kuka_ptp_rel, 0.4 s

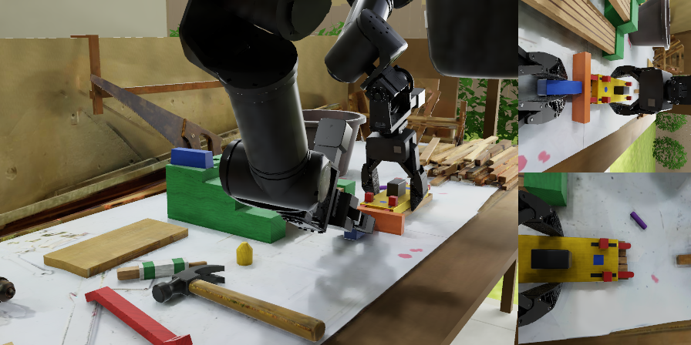R joints -78 -12 123 -104 69 -71 45, 197 -130 9, 0 -26 -96, -100 0 0, 70. L joints -36 58 -103 -95 25 -24 -11, 196 43 16, 5 -89 -46, -100 -5 -1, 24. Camera -233 945 351, 56 -79 -23, -81 -58 0

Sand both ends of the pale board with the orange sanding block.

R: PTP_REL {A1 -0.16, A2 -0.24, A3 0.14, A4 -0.24, A5 0.32, A6 0.12, A7 -0.32}
R: GRIP(54.7)
L: PTP_REL {A1 0.21, A2 2.43, A3 -0.13, A4 1.30, A5 -0.05, A6 -3.39, A7 -1.46}
L: GRIP(8.2)
